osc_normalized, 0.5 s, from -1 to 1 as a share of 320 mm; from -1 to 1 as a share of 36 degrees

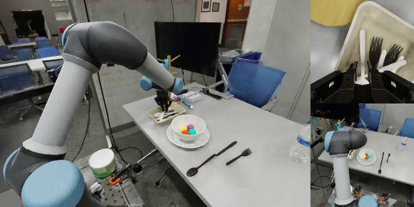R 600 400 33, 9 -4 -99, 38 -92 7, 18. Camera 94 -324 575, 45 75 -49, 84 -54 -5

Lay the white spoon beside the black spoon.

[-0.002, 0.004, 0.003, 0.000, 0.000, 0.000, 1.00]
